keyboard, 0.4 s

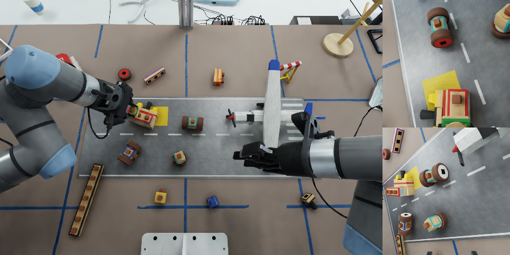R 142 516 100, -64 76 14, 71 65 -28, 48. L -189 576 271, 33 93 15, -28 25 -93, 31. Camera 691, 1 94 35, 100 -1 0

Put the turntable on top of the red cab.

L> f18 w1 x31
